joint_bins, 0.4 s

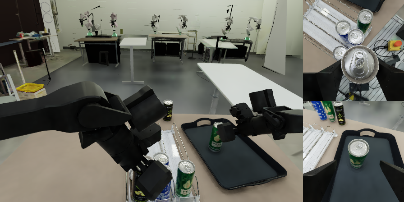R joints 11 94 65 -14 -7 -6, 445 -302 143, 70 26 -67, 35 -94 0, 86. L joints -66 106 107 -66 -8 -15, 199 25 205, 30 -32 -90, -75 -66 -2, 48. Camera -91 12 552, 88 -1 -47, 0 -100 2

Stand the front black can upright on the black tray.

128 128 128 128 128 128 255 145 139 163 109 173 205 20
